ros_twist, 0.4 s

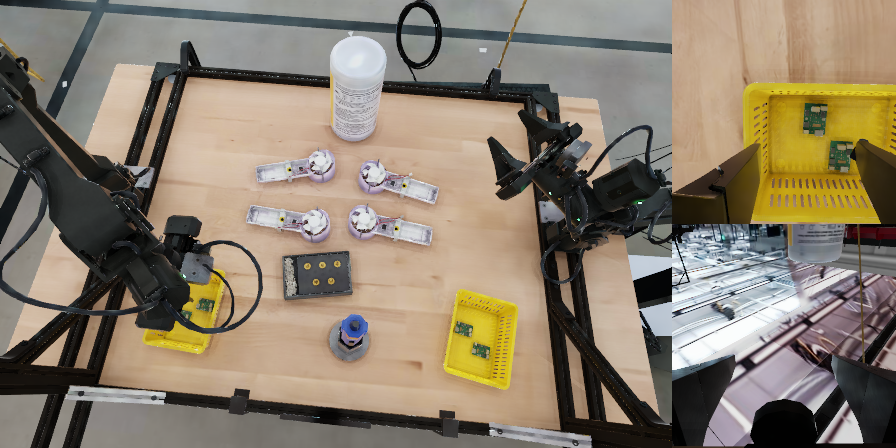R 103 -270 232, 67 72 20, -73 68 4, 80. L -181 248 117, -2 -16 -99, -100 4 1, 49. Camera -317 -8 790, 37 2 -93, 9 -100 1

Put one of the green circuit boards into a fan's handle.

right_twist: {linear: {x: 0.000, y: 0.000, z: 0.000}, angular: {x: 0.00, y: 0.00, z: 0.00}}
right_gripper: {position: 0.080}
left_twist: {linear: {x: -0.034, y: 0.013, z: -0.065}, angular: {x: 0.28, y: -0.05, z: -0.05}}
left_gripper: {position: 0.044}
